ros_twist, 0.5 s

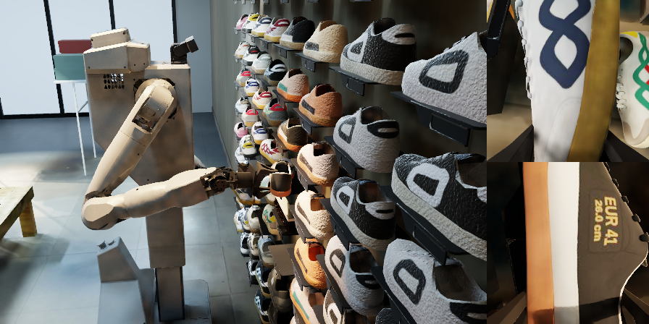R 398 -377 367, 97 18 -14, 15 -7 99, 70. L 335 82 185, 79 -61 4, -6 -14 -99, 47. Camera 70 -1746 949, 15 93 -34, 99 -16 0

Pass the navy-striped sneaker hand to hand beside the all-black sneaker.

right_twist: {linear: {x: -0.001, y: 0.013, z: -0.006}, angular: {x: 0.00, y: 0.01, z: 0.02}}
right_gripper: {position: 0.086}
left_twist: {linear: {x: 0.000, y: 0.000, z: 0.000}, angular: {x: 0.00, y: 0.00, z: 0.00}}
left_gripper: {position: 0.006}
